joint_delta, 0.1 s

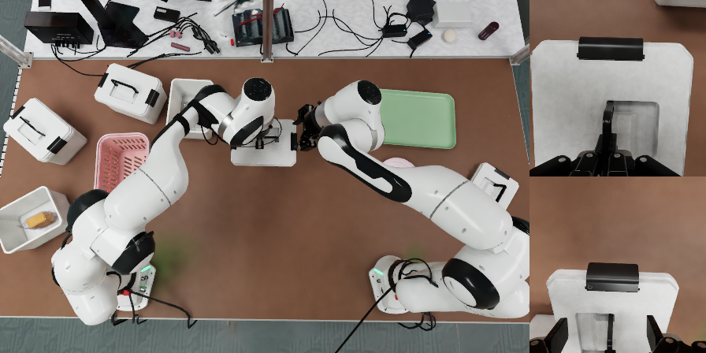R joints 16 5 19 -113 22 129 111, 484 -110 320, -1 39 -92, -100 -4 -1, 77. L joints -55 31 11 -76 -7 106 -135, 484 16 282, -1 1 -100, 100 2 -1, 8. Camera 142 -3 1302, 19 0 -98, 1 -100 0

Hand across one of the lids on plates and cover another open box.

R473454481445546475405500 L505398515346514560518492
